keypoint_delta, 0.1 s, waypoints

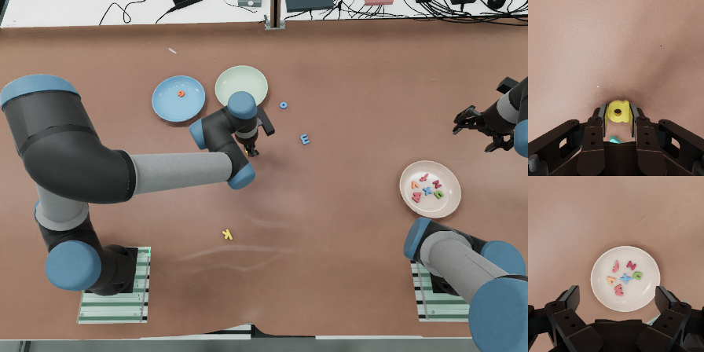R 554 791 380, -1 100 0, 82 0 -58, 85. L -72 1020 461, 0 100 0, 44 0 -90, 24. Camera 1046, -2 94 33, 100 2 0

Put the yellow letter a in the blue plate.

R501499501503500497496500503 L478455514490500522511500479
